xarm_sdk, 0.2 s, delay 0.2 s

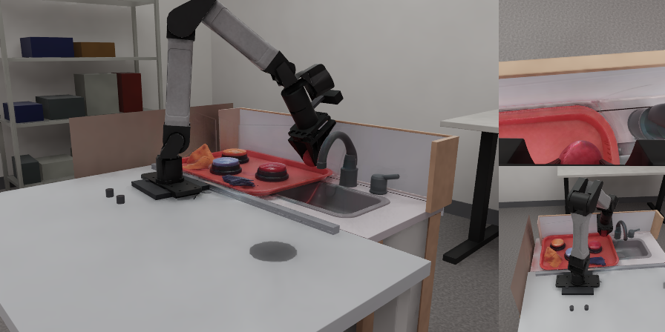R 328 -146 115, 55 1 -83, 1 -100 0, 33. Camera -471 -969 383, 57 78 -24, 81 -59 0
arm.set_servo_cartesian([327.7, -146.3, 114.7, -179.8, -33.4, 0.3])
arm.set_gripper_position(383)

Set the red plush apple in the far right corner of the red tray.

arm.set_servo_cartesian([335.7, -142.8, 97.8, -180.1, -35.0, 4.2])
arm.set_gripper_position(318)
